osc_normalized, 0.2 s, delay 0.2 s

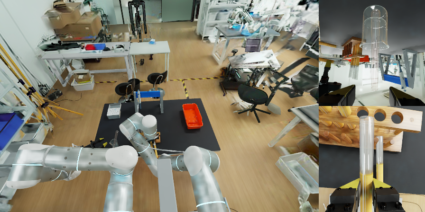R 525 58 115, 11 2 -99, 8 -100 -1, 18. L 553 446 160, 57 -81 -14, 82 57 0, 44. Camera -112 23 1243, 69 -5 -72, -8 -100 -1

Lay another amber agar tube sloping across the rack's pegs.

[-0.006, -0.002, -0.005, 0.000, 0.000, 0.000, 1.00, 0.000, 0.000, 0.000, 0.000, 0.000, 0.000, -0.07]
